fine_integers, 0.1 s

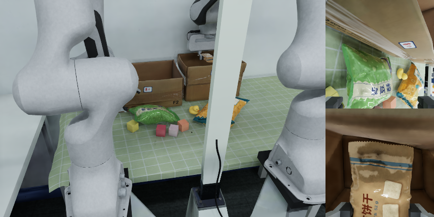R 614 -208 193, -19 -1 -98, 3 -100 0, 51. L 391 179 127, 21 -73 -65, 18 -62 76, 78. Camera -530 207 691, 82 -14 -55, -17 -99 0
61438,-20822,19280,31242,411,-3023,5068,39117,17900,12655,22597,3117,1450,7800

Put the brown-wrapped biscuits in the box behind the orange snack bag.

61532,-20723,15985,31224,391,-2952,4914,39520,17625,10409,22595,3108,1454,7800
